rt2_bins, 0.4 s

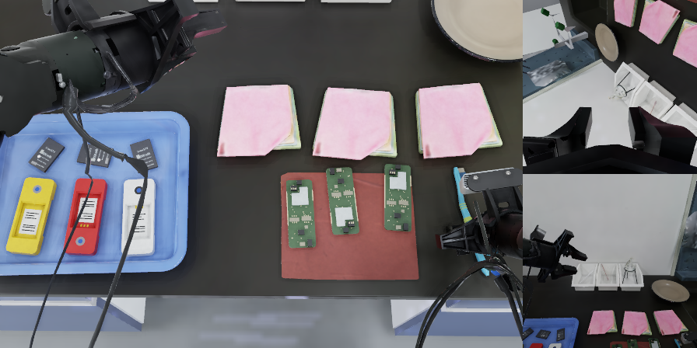R 252 -321 15, 35 6 -93, -16 99 0, 50. L 344 67 385, 59 -64 -49, 1 61 -79, 40. Camera 5 -2 854, 38 1 -93, 0 -100 -1

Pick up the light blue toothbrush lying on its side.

0 128 128 130 126 125 129 255 125 122 100 159 130 124 134
